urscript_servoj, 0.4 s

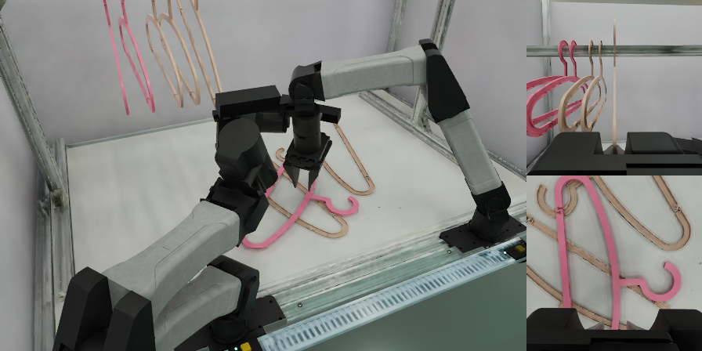R joints 58 124 111 -82 18 107, 232 38 75, 21 -23 -95, -75 -66 -1, 31. L joints -53 25 17 35 -46 21, 232 215 292, 94 -6 32, -7 -100 0, 3. Camera -414 422 629, 75 -33 -58, -41 -91 0
servoj([1.0076, 2.1719, 1.9423, -1.4249, 0.3076, 1.8645]) # right
rq_move(148) # right
servoj([-0.9337, 0.4369, 0.3033, 0.6192, -0.8093, 0.3667]) # left
rq_move(245) # left

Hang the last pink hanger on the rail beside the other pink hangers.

servoj([0.9976, 2.1577, 1.8756, -1.3651, 0.3087, 1.8532]) # right
rq_move(142) # right
servoj([-0.8636, 0.4373, 0.3077, 0.5776, -0.7569, 0.3225]) # left
rq_move(255) # left
